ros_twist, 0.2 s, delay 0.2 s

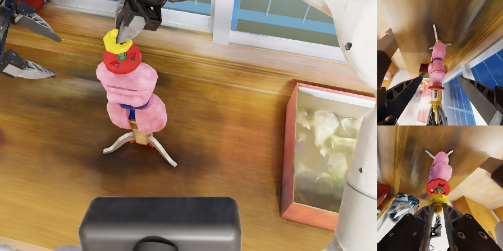R 423 105 417, -15 48 -86, -95 -32 -1, 17. L 426 238 358, 8 -68 -73, 99 11 1, 82. Camera 0 -25 854, 49 2 -87, 2 -100 -1

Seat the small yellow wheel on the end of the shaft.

right_twist: {linear: {x: 0.001, y: 0.000, z: -0.006}, angular: {x: -0.01, y: -0.01, z: 0.00}}
right_gripper: {position: 0.000}
left_twist: {linear: {x: 0.000, y: 0.000, z: 0.000}, angular: {x: 0.00, y: 0.00, z: 0.00}}
left_gripper: {position: 0.082}
